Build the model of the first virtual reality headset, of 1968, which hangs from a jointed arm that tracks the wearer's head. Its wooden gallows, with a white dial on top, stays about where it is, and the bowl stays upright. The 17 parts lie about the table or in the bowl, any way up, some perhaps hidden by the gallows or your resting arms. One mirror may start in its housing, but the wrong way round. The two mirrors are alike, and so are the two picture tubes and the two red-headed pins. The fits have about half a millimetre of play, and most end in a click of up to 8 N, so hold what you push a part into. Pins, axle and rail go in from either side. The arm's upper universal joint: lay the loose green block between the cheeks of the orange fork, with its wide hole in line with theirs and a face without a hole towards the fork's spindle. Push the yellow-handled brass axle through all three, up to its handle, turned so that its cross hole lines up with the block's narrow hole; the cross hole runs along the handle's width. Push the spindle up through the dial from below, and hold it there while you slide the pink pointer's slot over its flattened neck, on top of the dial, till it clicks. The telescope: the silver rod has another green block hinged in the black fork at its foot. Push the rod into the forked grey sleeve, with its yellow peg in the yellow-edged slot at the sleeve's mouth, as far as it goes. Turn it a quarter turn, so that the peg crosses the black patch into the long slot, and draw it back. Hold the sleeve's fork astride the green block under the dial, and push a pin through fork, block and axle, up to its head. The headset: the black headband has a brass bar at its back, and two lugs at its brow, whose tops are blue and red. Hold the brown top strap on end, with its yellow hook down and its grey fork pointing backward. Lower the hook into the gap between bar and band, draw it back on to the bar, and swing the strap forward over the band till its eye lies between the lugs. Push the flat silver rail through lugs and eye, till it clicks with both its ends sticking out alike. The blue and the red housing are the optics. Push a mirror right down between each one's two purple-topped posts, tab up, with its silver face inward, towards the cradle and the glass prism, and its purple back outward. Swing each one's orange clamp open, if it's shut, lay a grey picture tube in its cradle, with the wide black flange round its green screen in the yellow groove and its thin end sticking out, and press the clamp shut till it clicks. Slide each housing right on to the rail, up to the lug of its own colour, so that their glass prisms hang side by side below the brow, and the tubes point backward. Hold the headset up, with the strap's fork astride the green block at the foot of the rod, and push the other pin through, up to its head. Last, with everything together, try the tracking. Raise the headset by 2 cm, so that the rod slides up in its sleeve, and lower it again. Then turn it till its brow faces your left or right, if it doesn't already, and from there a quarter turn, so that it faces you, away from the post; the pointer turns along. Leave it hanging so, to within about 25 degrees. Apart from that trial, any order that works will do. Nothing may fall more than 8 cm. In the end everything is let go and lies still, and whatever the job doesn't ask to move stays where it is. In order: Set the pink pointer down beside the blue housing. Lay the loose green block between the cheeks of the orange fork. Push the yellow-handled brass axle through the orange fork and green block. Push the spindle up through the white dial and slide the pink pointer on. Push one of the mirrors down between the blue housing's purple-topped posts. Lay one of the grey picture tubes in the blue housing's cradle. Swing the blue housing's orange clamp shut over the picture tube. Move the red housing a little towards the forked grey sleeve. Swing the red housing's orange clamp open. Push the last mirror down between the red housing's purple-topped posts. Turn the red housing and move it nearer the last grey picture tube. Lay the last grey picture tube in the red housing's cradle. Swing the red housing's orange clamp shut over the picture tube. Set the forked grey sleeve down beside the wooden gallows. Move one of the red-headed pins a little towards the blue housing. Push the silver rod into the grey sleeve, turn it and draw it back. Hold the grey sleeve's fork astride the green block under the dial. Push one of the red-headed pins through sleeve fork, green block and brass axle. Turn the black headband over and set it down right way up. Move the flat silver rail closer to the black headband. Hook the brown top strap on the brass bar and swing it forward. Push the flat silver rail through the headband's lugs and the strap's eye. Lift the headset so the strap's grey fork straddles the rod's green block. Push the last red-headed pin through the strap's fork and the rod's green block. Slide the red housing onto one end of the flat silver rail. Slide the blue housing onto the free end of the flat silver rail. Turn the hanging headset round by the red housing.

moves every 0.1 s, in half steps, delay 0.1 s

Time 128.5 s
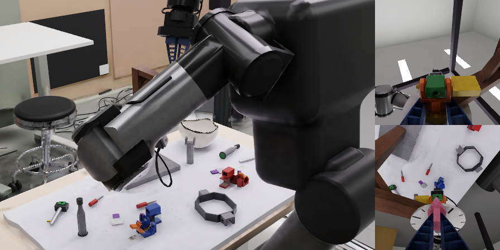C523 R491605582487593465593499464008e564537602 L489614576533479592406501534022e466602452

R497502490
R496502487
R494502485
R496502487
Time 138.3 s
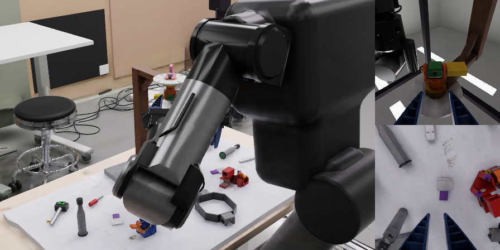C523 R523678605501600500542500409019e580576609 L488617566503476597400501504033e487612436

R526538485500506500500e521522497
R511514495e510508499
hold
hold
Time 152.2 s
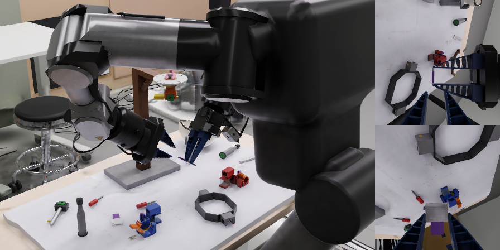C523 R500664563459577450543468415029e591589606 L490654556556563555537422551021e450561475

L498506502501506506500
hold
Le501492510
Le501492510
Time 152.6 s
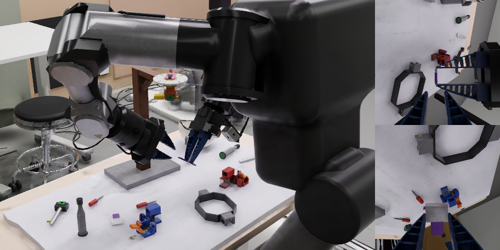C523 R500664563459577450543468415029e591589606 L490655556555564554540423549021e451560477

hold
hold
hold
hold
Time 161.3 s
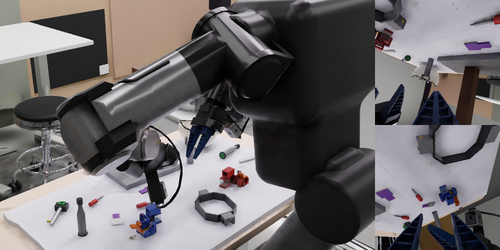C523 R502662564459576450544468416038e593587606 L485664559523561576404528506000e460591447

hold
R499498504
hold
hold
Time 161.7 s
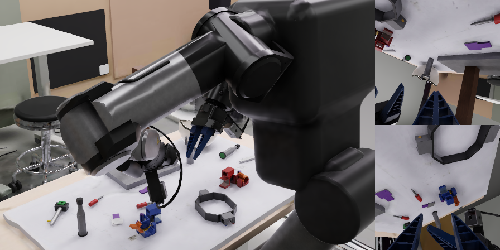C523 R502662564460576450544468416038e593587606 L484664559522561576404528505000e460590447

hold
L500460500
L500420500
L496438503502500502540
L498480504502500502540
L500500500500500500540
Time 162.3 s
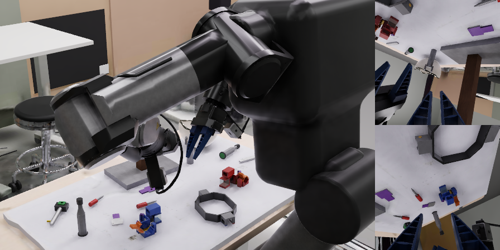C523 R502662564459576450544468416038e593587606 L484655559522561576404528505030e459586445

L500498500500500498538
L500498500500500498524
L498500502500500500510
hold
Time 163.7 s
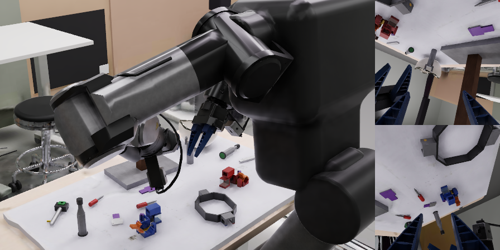C523 R504662570460577450544469416038e597588606 L485654559523561576404529506067e459586445

R566502597502504498500e558510491
R585500606e564508488
R598496601498504498500e566506486
R607490594e562502486
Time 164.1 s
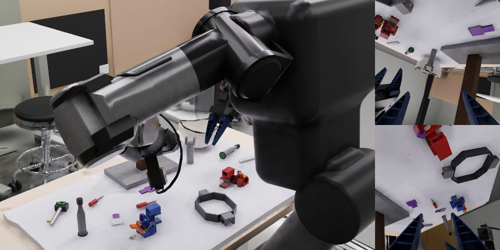C523 R521661590460578451544469416038e608589604 L485654559523561576404529506067e459586445

R606486582496502499500e558496485
R597484565e550494486
R577486546e540494489
R547490526498502502500e525496491
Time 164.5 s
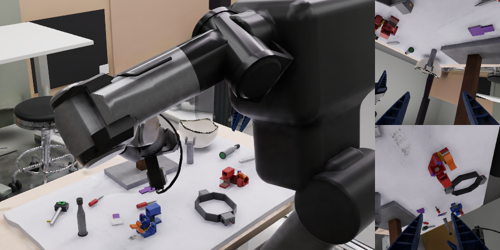C523 R538658602460577450544468416038e617588602 L485654559523561576404529506067e459586445

R519496510e510500497
R504500501
hold
hold
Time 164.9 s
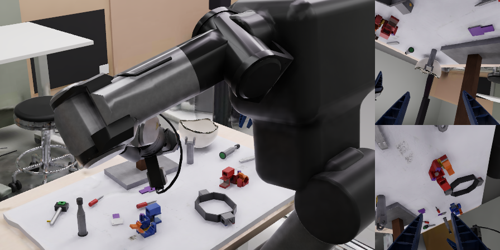C523 R542657605459576449544468416038e620588601 L485654559523561576404529506067e459586445

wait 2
L500504500498500500500e502504500
L502516500494498499500e501508508
L504534501488494498500e500514518
L508550503482492498500e500520530
L507560505478490497500e501524540
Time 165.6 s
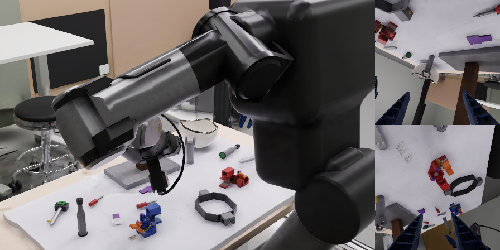C523 R542657605459576449544468416038e620588601 L485661559521567571405531499067e459589449

L505566505474488499500e502528549
L501568506473486503500e505528555
L497566510473482507500e506528561
L490562513474478511500e508526566
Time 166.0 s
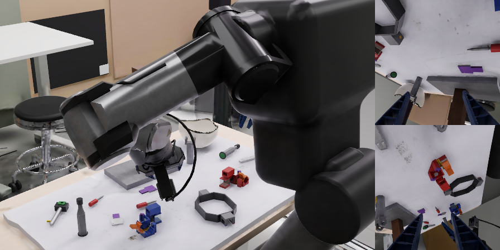C523 R542657605459576449544468416038e620588601 L485675560512580559406528482067e460594459

L484552516480476514500e511522568
L477542519484476516500e513518568
L473530521487474521500e516516567
L472516527493474521500e518512565
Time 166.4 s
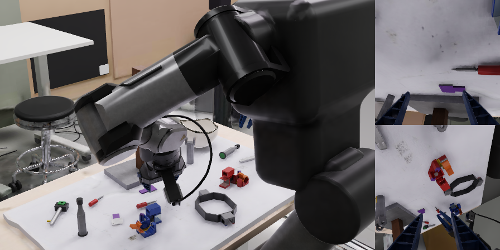C523 R542657605459576449544468416038e620588601 L481684563495587549409516463067e462598471

L474504527497478520500e517508559
L474496527501480520500e516506550
L479492525504482517500e515504542
L486492518502488512500e512502530
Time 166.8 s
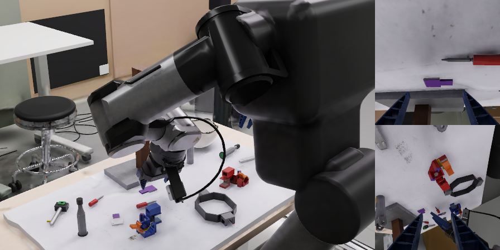C523 R542657605459576449544468416038e620588601 L476685568475586545415503447067e465600482

L489492511503494508500e506500517
L495496505e503500506
hold
hold
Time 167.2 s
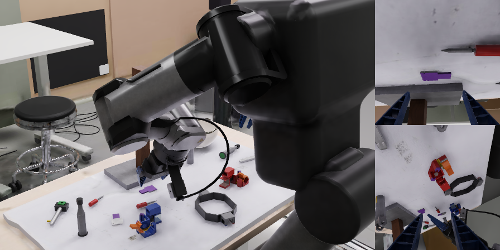C523 R542657605459576449544468416038e620588601 L474684570469584545417500444067e467600486

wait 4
L498508504
L495514509500498500500
L495518509
L497516508
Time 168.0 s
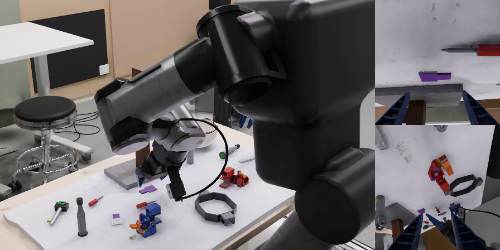C523 R542657605459576449544468416038e620588601 L473686572468583545418500443067e468600487

L497516506500498500500
L498514504e504494517
L499514504e500492518
L495508505
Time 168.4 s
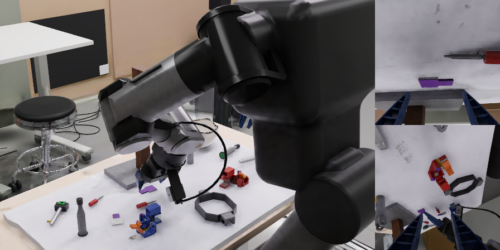C523 R542657605459576449544468416038e620588601 L472689572468583545418500442067e469601489

L499508506
L498510504
L499510504
L498508502
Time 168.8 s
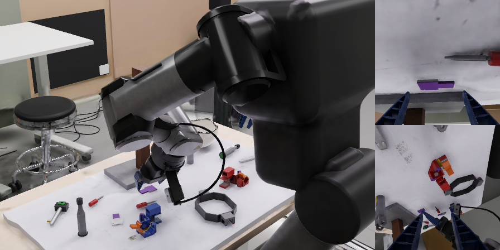C523 R542657605459576449544468416038e620588601 L472690574468583545418500442067e469600490

L500508502e500492514
L498510502e502490516
L497508506
L498508504
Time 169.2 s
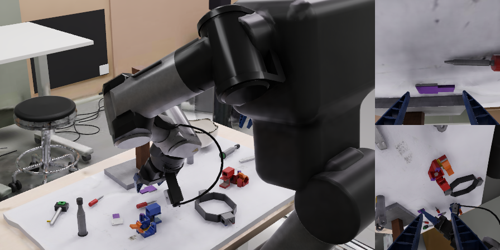C523 R542657605459576449544468416038e620588601 L471692574468583545418500442067e469600492

L499508504
L499508504
L500508502
L500506500498498500460
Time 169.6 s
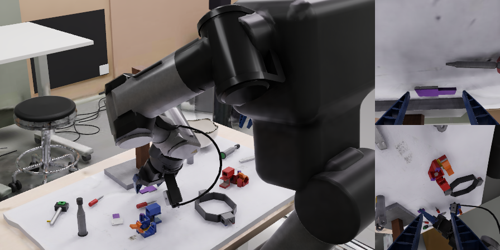C523 R542657605459576449544468416038e620588601 L470693576468583545418500442067e470600493

L500504498498498500460e499494510
L502500500500500500460e497492508
L500500500500500500460
L502500500500500500460
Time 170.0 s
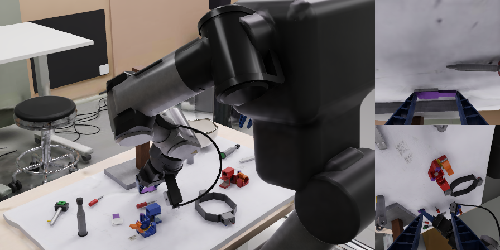C523 R542657605459576449544468416038e620588601 L470694575467583545419499442049e470599494

L502500500500500500460
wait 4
L510478487
L520456472
L512466481
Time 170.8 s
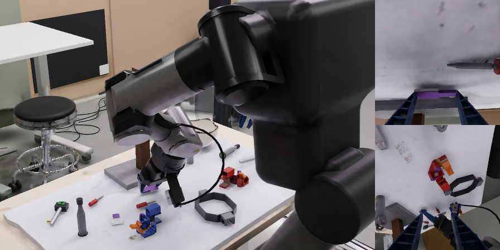C523 R542657605459576449544468416038e620588601 L472691573467584544419499441049e469599494

L502488498
L498498502
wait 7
L504500488e495500491
L509498461e487500472
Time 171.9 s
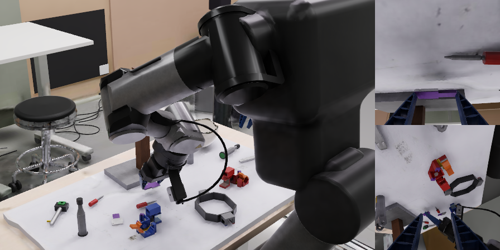C523 R542657605459576449544468416038e620588601 L473688572467583545419500441049e467597491

L520498426e480502451
L526496405e477500441
L530492411e481498443
L522494438e489500460
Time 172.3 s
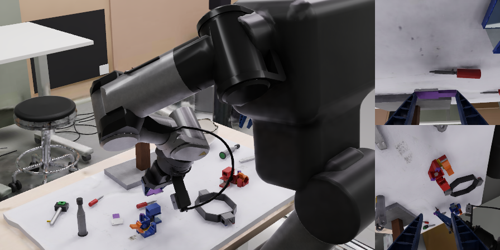C523 R542657605459576449544468416038e620588601 L476686558467583545419500441049e464597484

L512500473e496500481
L505502491
L502502496
L502502496
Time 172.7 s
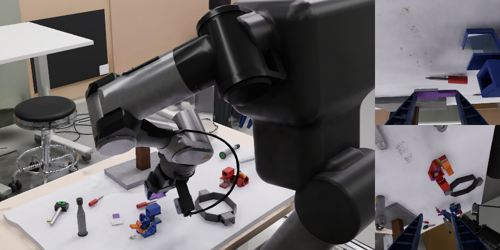C523 R542657605459576449544468416038e620588601 L478685553467583545419500441049e463597479

L502502496
L502502496
L502502496
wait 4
L493502493500496498490e497498496
L473506474499484496490e493492491
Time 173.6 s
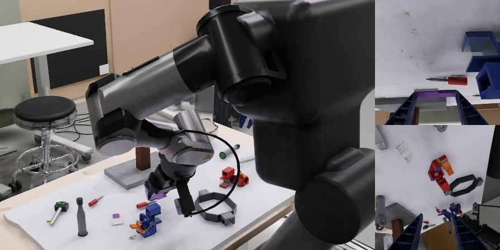C523 R542657605459576449544468416038e620588601 L478686552467583545419500441049e462597479

L448512449497468496490e488488484
L427512426495452495490e487484478
L413510408494442497490e483480474
L407506395496436499490e482476469
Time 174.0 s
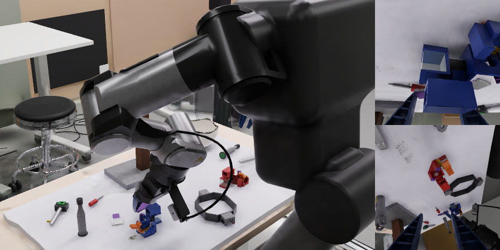C523 R542657605459576449544468416038e620588601 L467688540460586532439501421049e460594475

L410502386496434499490e482474467
L414496382498434504490e484472466
L425490392499438506490e486476470
L442490406499448506490e489478474
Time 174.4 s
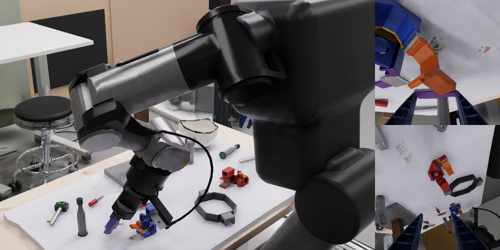C523 R542657605459576449544468416038e620588601 L448688514449586506488500401049e457589469

L455490426499460506490e493482479
L474492454499476504490e496488487
L488496480500490502490e499494496
L497500496
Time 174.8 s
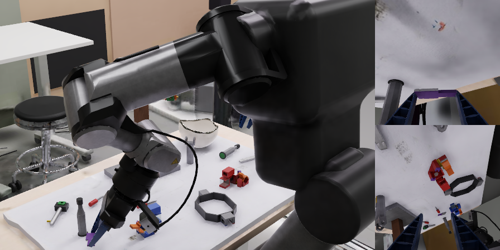C523 R542657605459576449544468416038e620588601 L442686504446584496507500400049e456587465

hold
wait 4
L500504502
L500508502
L500510500
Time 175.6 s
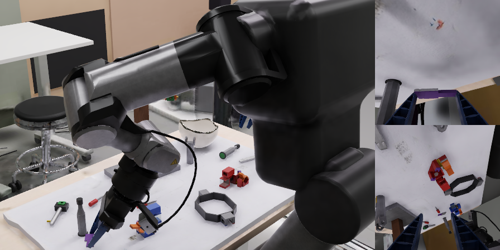C523 R542657605459576449544468416038e620588601 L442687504446584495508500400049e456587466

L500512498
L502512498e498498512
L502510498e498498514
L498508502
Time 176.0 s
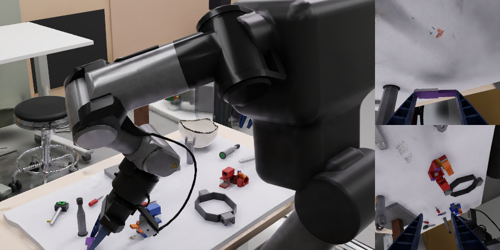C523 R542657605459576449544468416038e620588601 L442689504446584495508500400049e456587467

L498510502
L500510500
L502510498
L502512498
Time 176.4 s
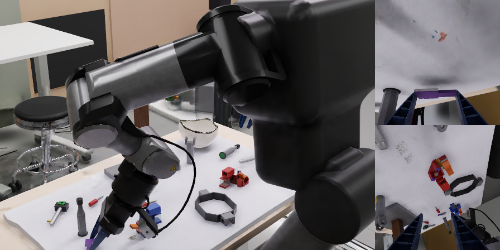C523 R542657605459576449544468416038e620588601 L441690504446584495508500400049e456588468

L502512500
L502508498
hold
hold
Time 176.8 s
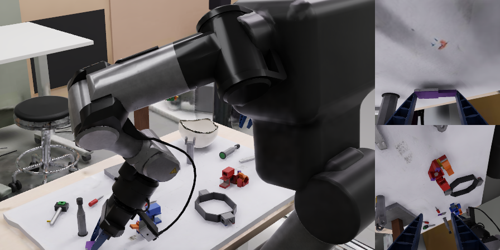C523 R542657605459576449544468416038e620588601 L442692504446584495508500400049e457589468

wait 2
L500504500
L500506500
L500508500
L500510500
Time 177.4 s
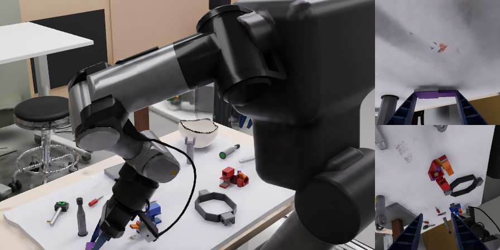C523 R542657605459576449544468416038e620588601 L442693504446584495508500400049e457589469

L500506500
hold
L500500500
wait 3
L500500500500500500514
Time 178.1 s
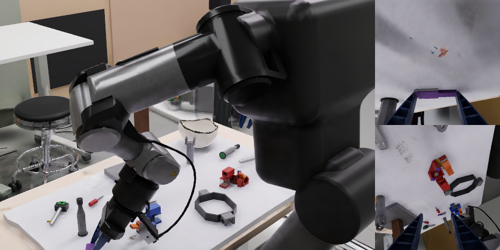C523 R542657605459576449544468416038e620588601 L442694504446584495508500400049e457590469

L500500500500500500512
L500500500500500500510
hold
hold
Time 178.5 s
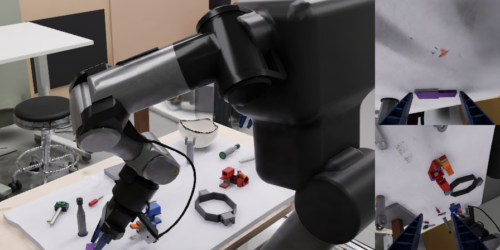C523 R542657605459576449544468416038e620588601 L442694504446584495508500400060e457589468

hold
L522466501502496496500
L544434502505494495500
L536448505514488486500
L520480501519482478500
L505492493519476478500e486456466
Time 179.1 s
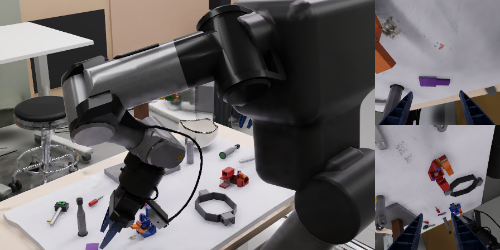C523 R542657605459576449544468416038e620588601 L449686504453588497515505401060e455584465

L507498493519476478500e488460466
L503494494519478478500
L505494495519478478500
L505494495519476480500
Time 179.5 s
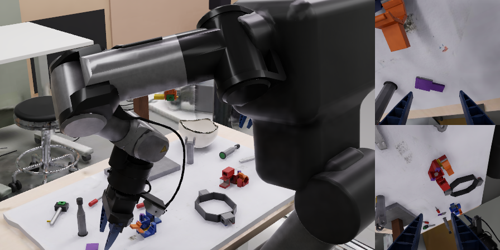C523 R542657605459576449544468416038e620588601 L450685502470595504535515407060e453576456

L505496495519474480500
L503496494519474480500
L499494492519474480500
L499494492520474482500
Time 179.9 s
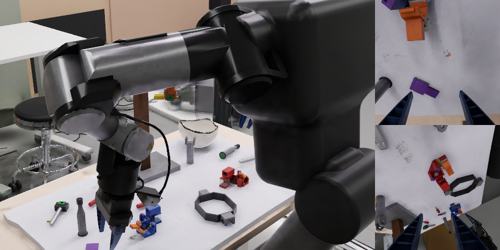C523 R542657605459576449544468416038e620588601 L452685501482598512551520417060e453571448

L497496492520474482500
L497498490519474480500
L493496491518474482500
L493496491520474484500
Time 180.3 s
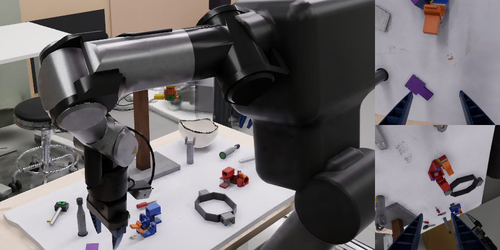C523 R542657605459576449544468416038e620588601 L452684500494596526571522433060e455566440

L493498491520474484500
L491500489520474484500
L492500487520474482500
L492502483518474482500
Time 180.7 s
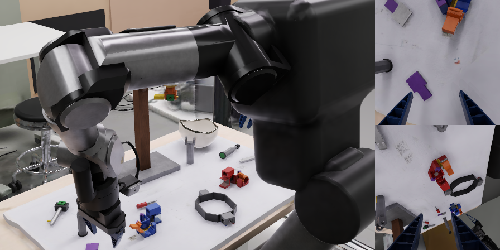C523 R542657605459576449544468416038e620588601 L452684499499592539583522449060e457564436

L488502484520474484500
L485500488522474487500
L484502484520476486500
L486502486522480487500
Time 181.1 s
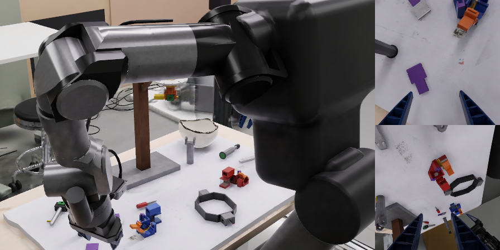C523 R542657605459576449544468416038e620588601 L449684496501584554595517472060e456562437

L486504486522480487500
L491504489513488492500e510520483
L496506487509490493500e513520477
L489500491515486494500
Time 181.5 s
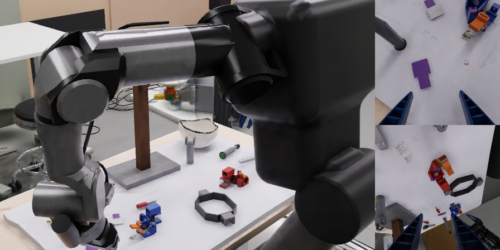C523 R542657605459576449544468416038e620588601 L448685494501577563598513484060e456565438

L490504487515486494500
L495504491509490495500
L493502493509492495500
L493500495511492495500
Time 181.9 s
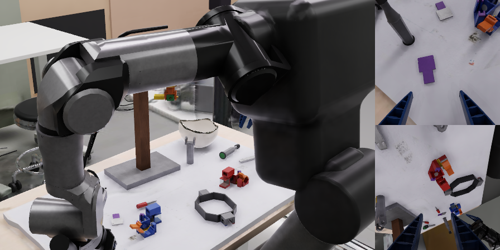C523 R542657605459576449544468416038e620588601 L446685492498571571599509494060e458569435

L495504491509494495500e515524478
L495502491509492495500e517524476
L489500491510492497500
L495502493509494495500
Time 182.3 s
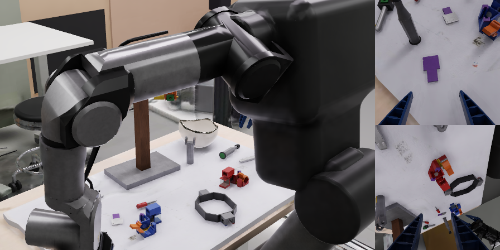C523 R542657605459576449544468416038e620588601 L444685491496566575600506499060e460573433

L497502496506496497500
L497502494508496497500
L495502491509494495500e514520488
L495502491509494495500e514520488
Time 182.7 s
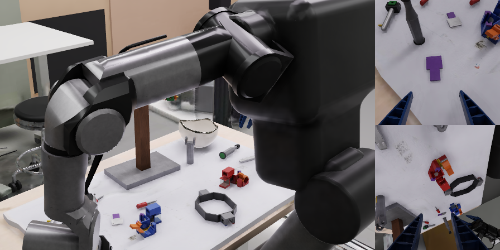C523 R542657605459576449544468416038e620588601 L444685489496561579600503503060e461577432

L493498493508494497500
L495500493508494497500
L495500495508494497500
L496500498
